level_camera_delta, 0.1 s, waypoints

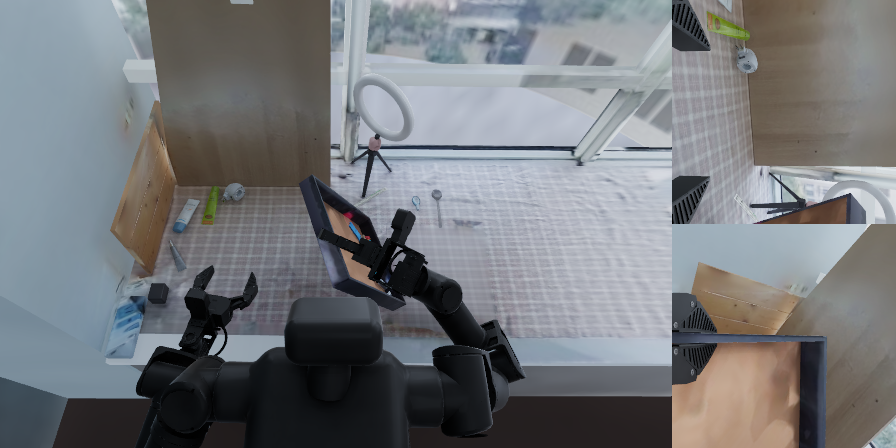R -12 883 522, -74 36 57, 53 83 16, 9. L -262 1022 499, 17 26 95, 98 -2 -17, 108. Camera 1215, 1 85 53, 100 -2 0

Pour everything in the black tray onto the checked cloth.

R486471517495496516491 L500501500
